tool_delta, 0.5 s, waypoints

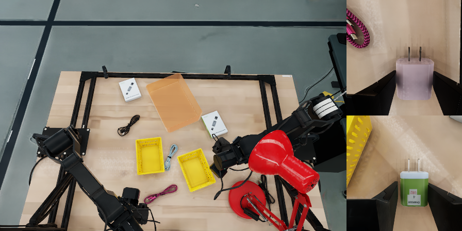R 211 995 271, -21 96 17, 69 2 72, 32. L -165 997 43, 9 100 -3, -14 -2 -99, 42. Camera 1023, 0 90 43, 100 0 0

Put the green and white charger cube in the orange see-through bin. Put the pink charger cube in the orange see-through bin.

R511500478500500502488 L499499502500500500487
